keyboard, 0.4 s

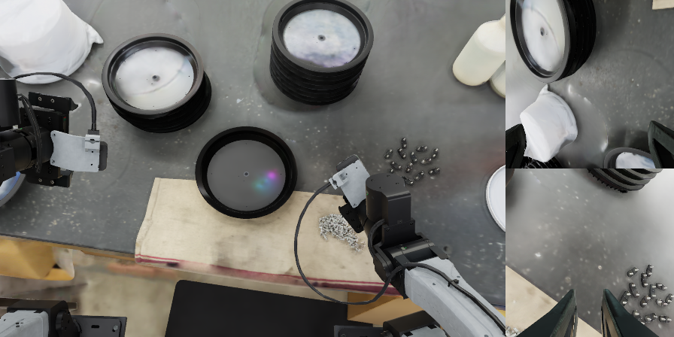R 227 759 323, 0 62 79, 78 -50 39, 22. L -299 630 355, 15 77 62, -11 64 -76, 97. Camera 840, 2 91 42, 100 -2 0

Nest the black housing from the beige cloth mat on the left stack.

R> a26 f1 s12 i1 q14 l8 L> f1
